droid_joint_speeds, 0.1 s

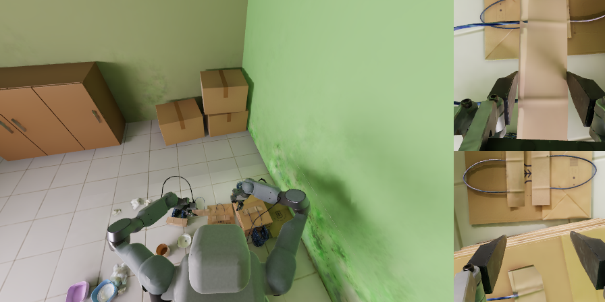R joints 25 57 -91 77 39 -21 -48, 501 -129 246, -4 23 -97, 99 10 -2, 63. L joints 0 -39 64 -77 -26 7 47, 482 176 204, 6 -50 -86, -100 0 -6, 47. Camera -73 -1 1545, 66 -4 -75, -4 -100 3

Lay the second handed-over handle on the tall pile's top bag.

[-0.05, 0.19, 0.09, 0.05, 0.10, -0.23, 0.12, 0.37, -0.01, -0.25, -0.03, -0.04, -0.12, 0.31, -0.04, 0.61]
